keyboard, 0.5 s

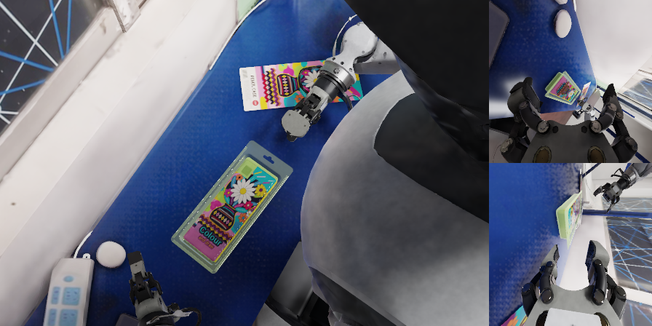R 102 873 367, -61 21 -76, -13 -98 -16, 53. L -172 797 54, -30 71 64, -29 -71 64, 120. Camera 938, 0 95 33, 100 0 0

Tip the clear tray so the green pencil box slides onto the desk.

R> a11 f3 s7 k1 q1 j1
